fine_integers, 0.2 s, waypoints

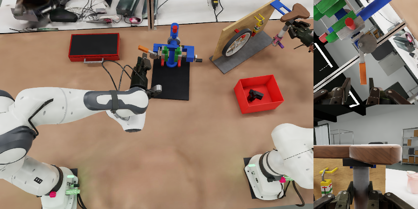R 743 -761 254, 85 53 1, 53 -85 1, 28. L 481 59 363, 99 -13 -1, 7 59 -81, 36. Camera -164 24 1267, 41 -2 -91, -6 -100 -1
74267,-76142,25390,-18988,-5516,-19131,2829,48073,5946,36274,-6447,15079,-8311,3645

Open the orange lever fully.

75602,-75513,25575,-19339,-5689,-19064,0,48074,5948,36271,-6439,15084,-8314,3610
